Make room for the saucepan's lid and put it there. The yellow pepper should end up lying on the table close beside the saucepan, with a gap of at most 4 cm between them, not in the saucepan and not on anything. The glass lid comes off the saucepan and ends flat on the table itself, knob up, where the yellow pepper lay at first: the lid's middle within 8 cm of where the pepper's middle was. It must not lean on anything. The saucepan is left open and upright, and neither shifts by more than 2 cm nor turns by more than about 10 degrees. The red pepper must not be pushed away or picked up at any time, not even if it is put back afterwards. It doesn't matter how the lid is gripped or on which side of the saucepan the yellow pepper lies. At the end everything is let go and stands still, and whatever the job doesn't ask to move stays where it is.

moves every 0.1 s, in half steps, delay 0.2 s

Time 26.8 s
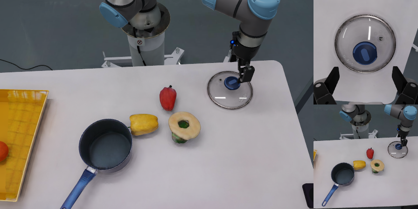C562 R555692382499600500513500401087

hold
R500504500
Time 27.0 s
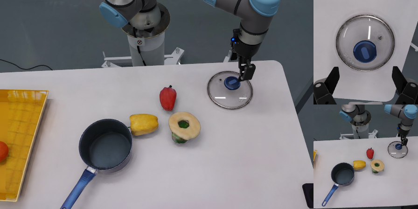C562 R555690382499600500513500401087

R500508500
R500508500
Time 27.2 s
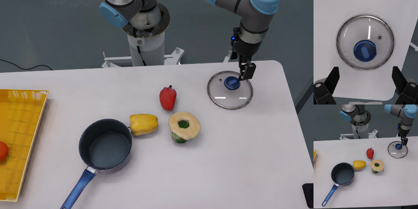C562 R555689382499600500513500401087

R500508500
R498508502
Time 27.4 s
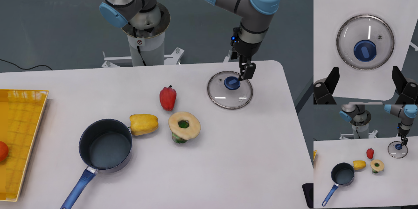C562 R555689382499600500513500401087

R498506502
R498504502
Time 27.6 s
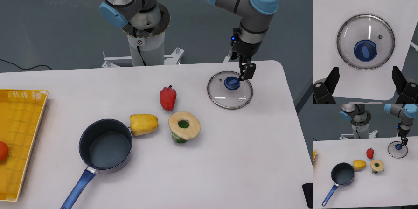C562 R555690382500600500513500401087

hold
hold
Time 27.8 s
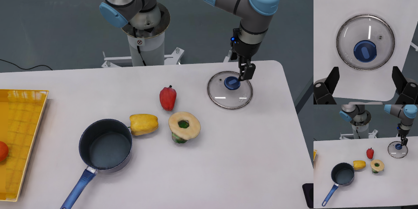C562 R555690382499600500513500401087

hold
hold
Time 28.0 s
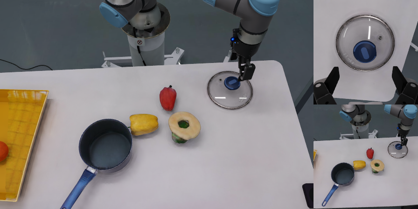C562 R555690382499600500513500401087

hold
hold
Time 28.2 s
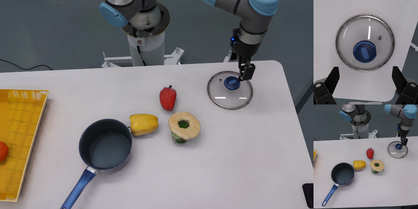C562 R555690382499600500513500401087

hold
hold
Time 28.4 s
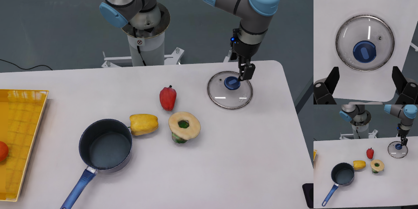C562 R555691382499600500513500401087

hold
hold
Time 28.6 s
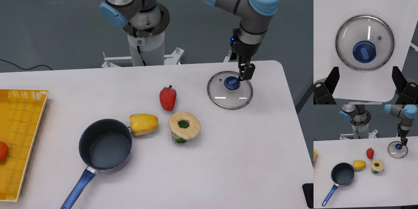C562 R555691382499600500513500401087

hold
hold
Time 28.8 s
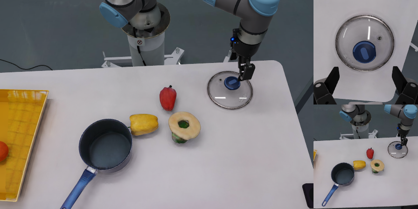C562 R555691382499600500513500401087

hold
hold
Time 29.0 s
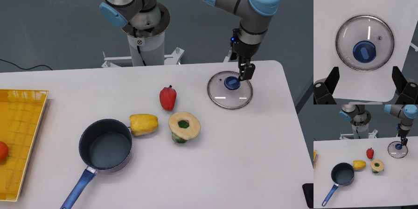C562 R555690382499600500513500401087

done
